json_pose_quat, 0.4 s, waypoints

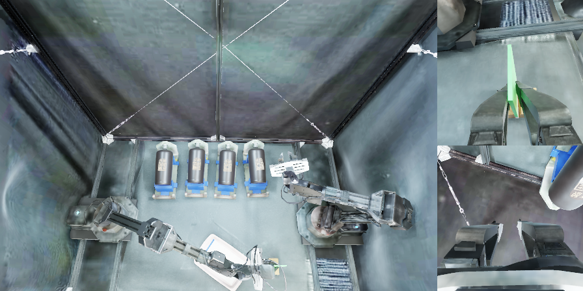R 253 -293 229, 82 -7 -57, -10 96 -27, 20. L -185 -246 78, 9 -88 -48, -99 -5 -10, 3. Camera -227 -1 1260, 45 0 -89, 2 -100 1
{"right": {"position": [0.253, -0.293, 0.229], "rotation": [0.454, -0.107, 0.879, -0.097], "gripper": 0.020}, "left": {"position": [-0.185, -0.246, 0.078], "rotation": [0.321, 0.603, -0.611, 0.399], "gripper": 0.003}}

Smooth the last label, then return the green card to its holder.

{"right": {"position": [0.254, -0.293, 0.229], "rotation": [0.454, -0.106, 0.879, -0.096]}, "left": {"position": [-0.187, -0.244, 0.064], "rotation": [0.313, 0.600, -0.617, 0.401], "gripper": 0.000}}
